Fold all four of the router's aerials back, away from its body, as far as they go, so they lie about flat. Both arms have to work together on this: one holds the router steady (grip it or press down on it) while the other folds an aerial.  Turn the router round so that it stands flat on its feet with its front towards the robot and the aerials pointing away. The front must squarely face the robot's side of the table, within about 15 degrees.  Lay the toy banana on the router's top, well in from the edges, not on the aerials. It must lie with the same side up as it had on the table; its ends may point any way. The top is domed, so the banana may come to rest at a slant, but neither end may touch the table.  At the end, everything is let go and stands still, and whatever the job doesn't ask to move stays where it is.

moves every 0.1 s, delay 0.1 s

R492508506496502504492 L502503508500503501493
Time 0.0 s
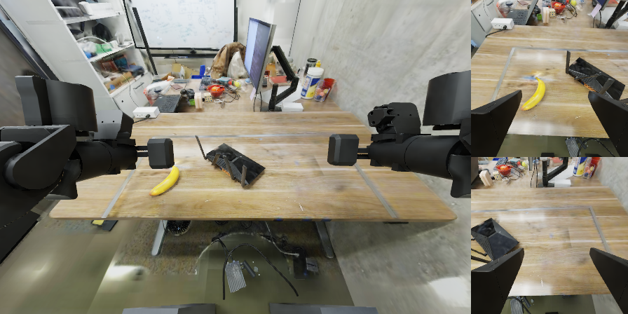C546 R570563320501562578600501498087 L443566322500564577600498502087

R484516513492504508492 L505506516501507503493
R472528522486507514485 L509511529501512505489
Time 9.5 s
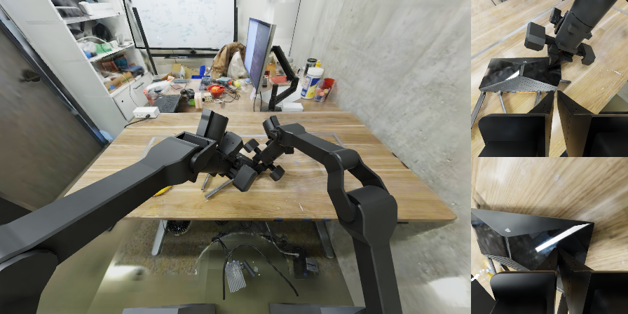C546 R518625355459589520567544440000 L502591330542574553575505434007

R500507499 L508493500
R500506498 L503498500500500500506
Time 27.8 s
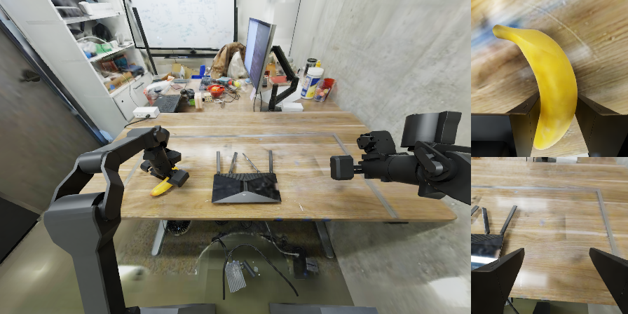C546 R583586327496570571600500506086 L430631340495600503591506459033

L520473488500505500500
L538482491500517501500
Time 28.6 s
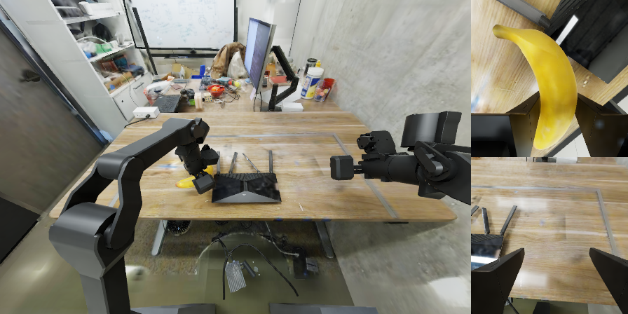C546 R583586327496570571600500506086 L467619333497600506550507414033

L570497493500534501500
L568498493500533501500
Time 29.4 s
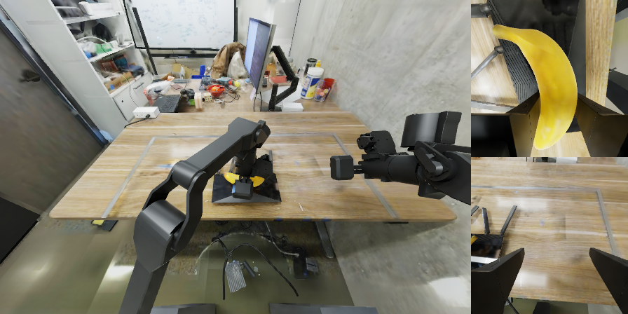C546 R583586327496570571600500506086 L507617329501600507486507401033

hold
hold
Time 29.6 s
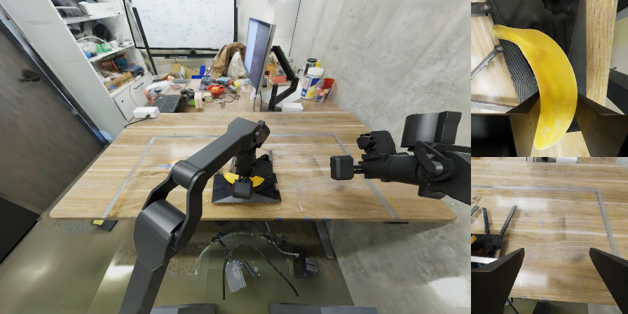C546 R583586327496570571600500506086 L507617329501600507486507401034

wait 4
L502506499500496500500
L503513497500492500500
L502514498500494500500
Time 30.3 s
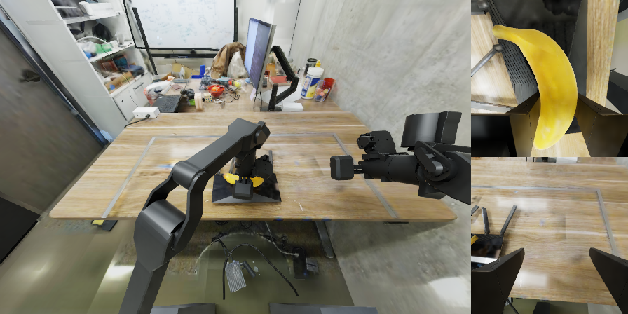C546 R583586327496570571600500506086 L507619329501600506489507401034

L501512500
L500506500500500500526
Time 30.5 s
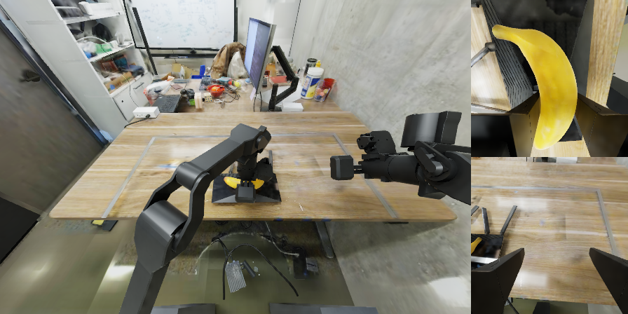C546 R583586327496570571600500506086 L508622328501600506493506400034

L500503500500500500526
L500501500500500500516
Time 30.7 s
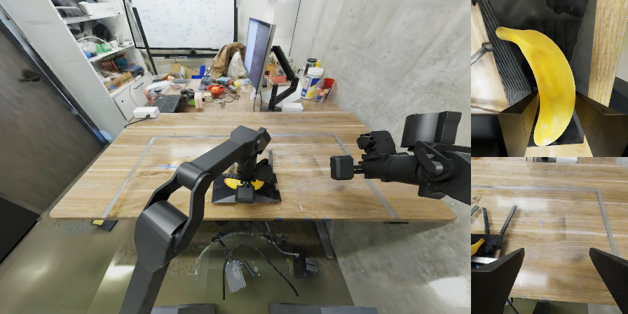C546 R583586327496570571600500506086 L508623329501600507493507400043

hold
hold
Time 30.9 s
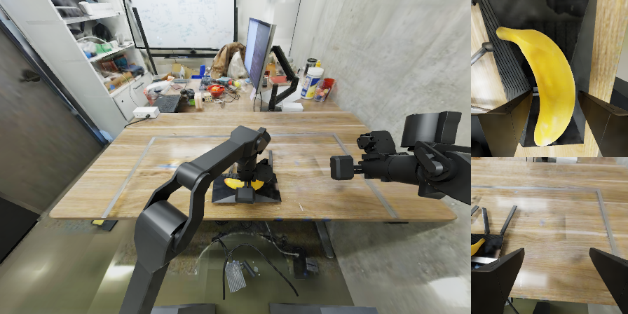C546 R583586327496570571600500506086 L508623329501600507493507400059

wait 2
L498487496
L496474493
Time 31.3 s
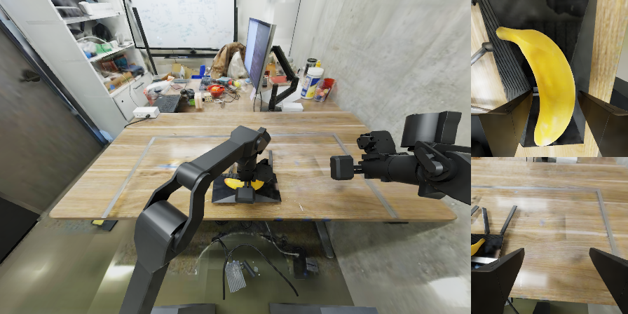C546 R583586327496570571600500506086 L508622329501600507493507400058

L483464496502493497500
L469463499504486494500
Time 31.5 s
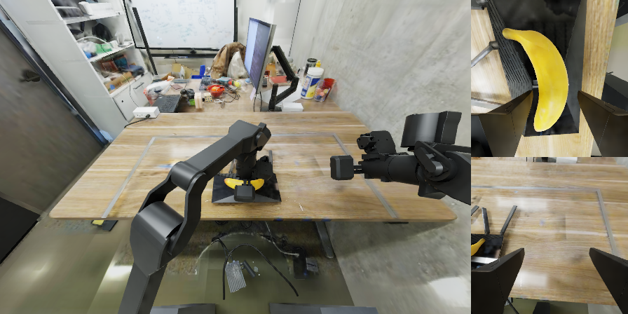C546 R583586327496570571600500506086 L506616327501600507494507400058

L451470506507474489506
L441479510509467486506
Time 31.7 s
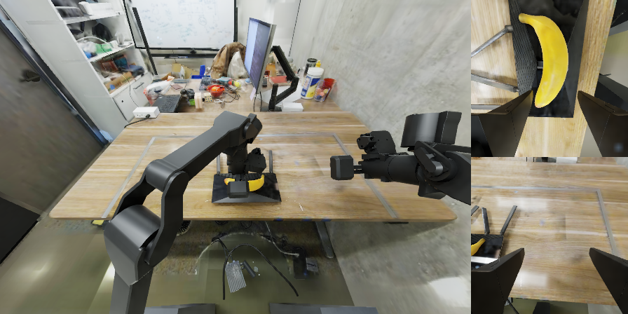C546 R583586327496570571600500506086 L501610327503599510502510400058

L435482510510463484509
L434481508511464484505
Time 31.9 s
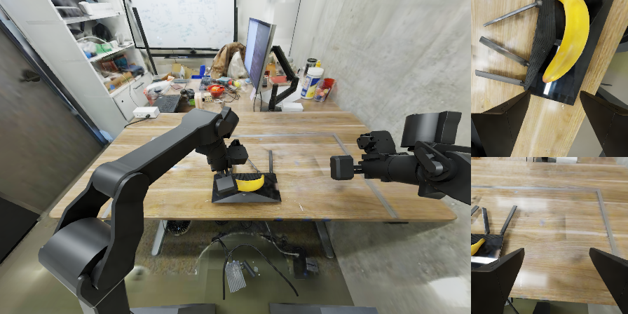C546 R583586327496570571600500506086 L486605330511597520532516407065

L435480502512464483508
L435480498512464483505
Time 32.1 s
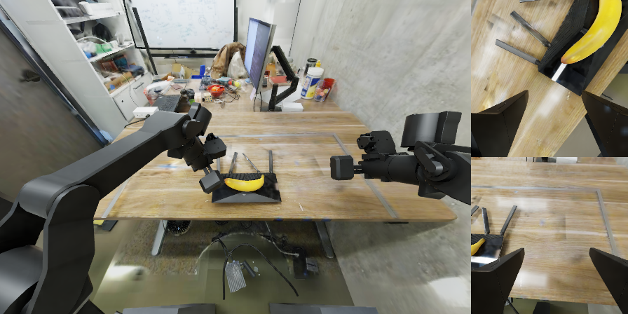C546 R583586327496570571600500506086 L473601331515594531557518419070

L436480494513464483509
L435479492514464483505
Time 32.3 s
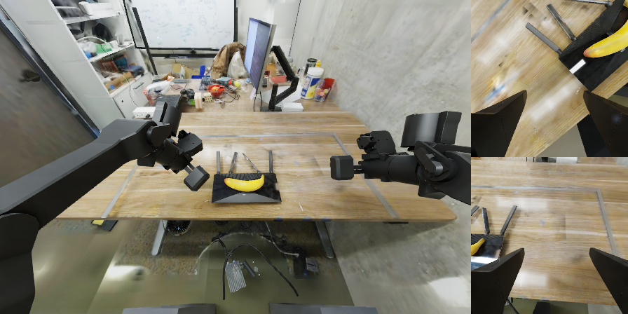C546 R583586327496570571600500506086 L460597331515589543577516438075

L436479491515465483508
L438481489515466483505
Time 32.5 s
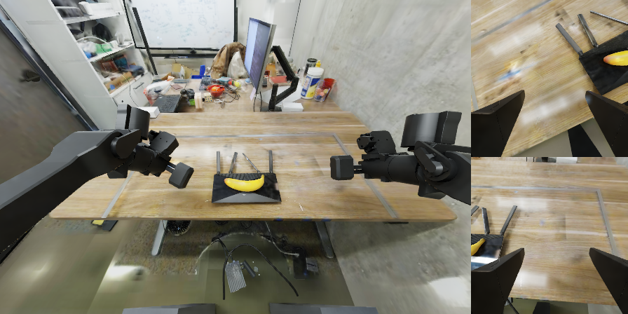C546 R583586327496570571600500506086 L447592329513582555592512462080

L453485491512474487506
L467489494509482491500
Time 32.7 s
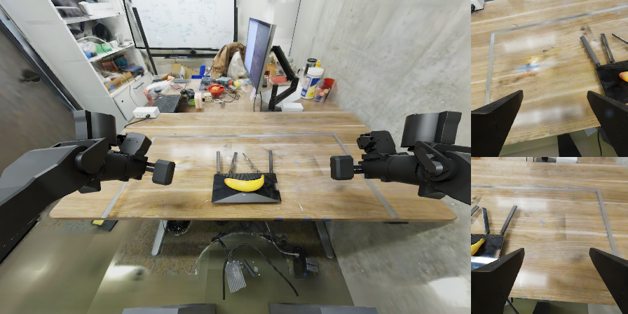C546 R583586327496570571600500506086 L435589327507575566599504485084

L485495498505492496500
L495498499502497499500
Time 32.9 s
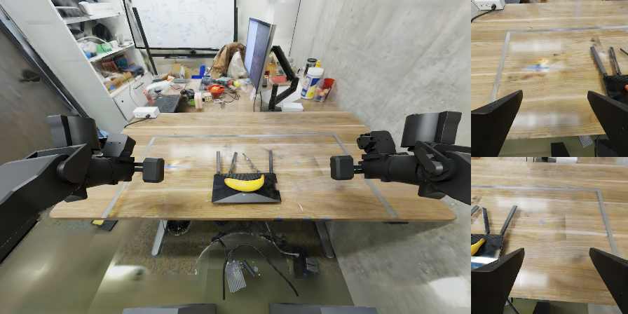C546 R583586327496570571600500506086 L430587326504571570600500495085

hold
hold
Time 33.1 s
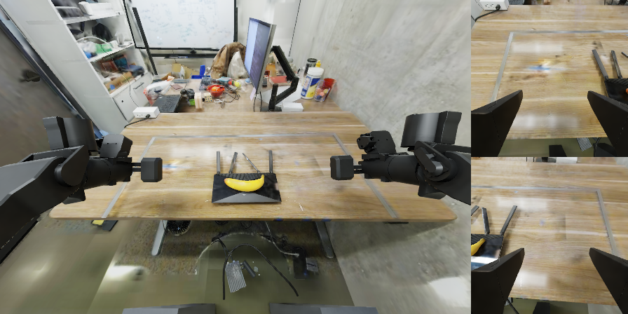C546 R583586327496570571600500506086 L429587326503571571600499496085

hold
hold
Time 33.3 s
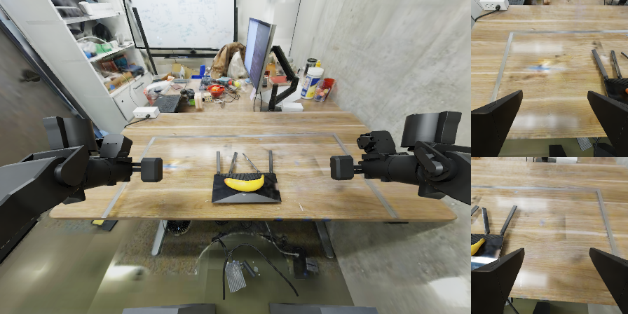C546 R583586327496570571600500506086 L429587326503571571600499496085

hold
hold
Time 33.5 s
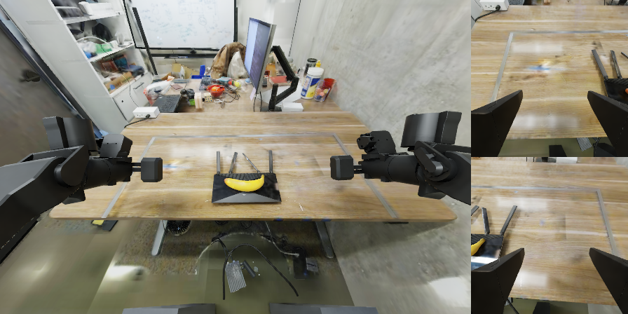C546 R583586327496570571600500506086 L429586326503571571600499496085

hold
hold
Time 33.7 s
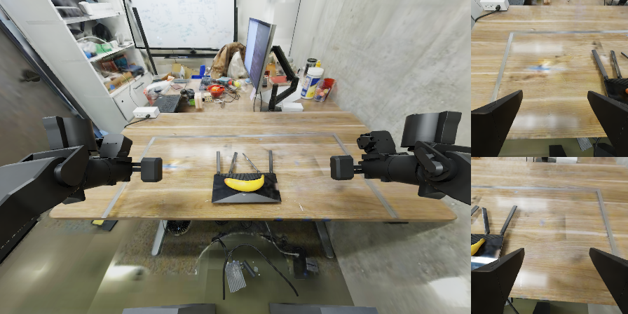C546 R583586327496570571600500506086 L429586326503571571600499496085

hold
hold
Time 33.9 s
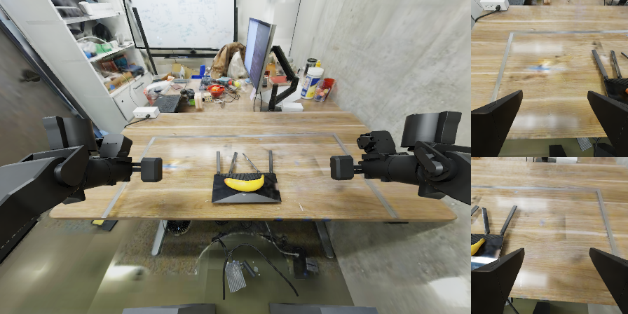C546 R583586327496570571600500506086 L429586326503571571600499496085

hold
hold
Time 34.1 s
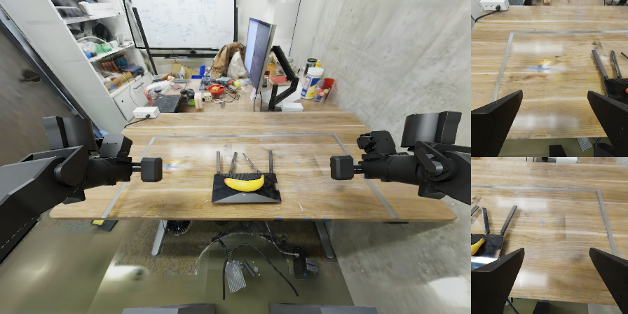C546 R583586327496570571600500506086 L429586326503571571600499496085

hold
hold
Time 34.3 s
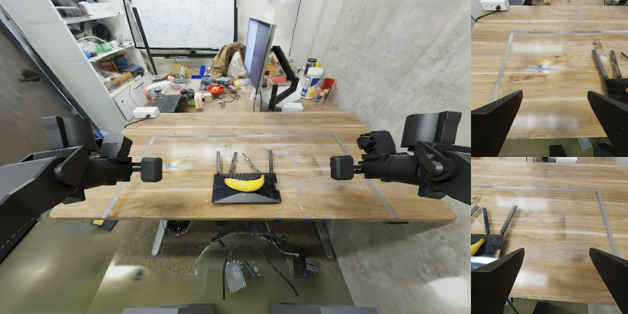C546 R583586327496570571600500506086 L429586326503571571600499496085

done
